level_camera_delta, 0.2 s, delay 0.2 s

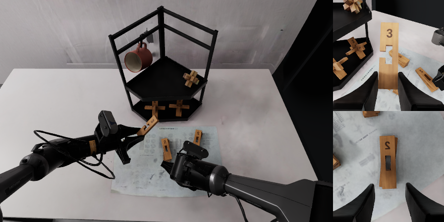R 64 651 178, 15 97 21, 87 -3 -50, 41. L -95 535 279, 82 37 42, 48 -6 -88, 24. Camera 715, -1 82 57, 100 1 0

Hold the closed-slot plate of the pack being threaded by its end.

R499525501500499501499 L500500500500500500488
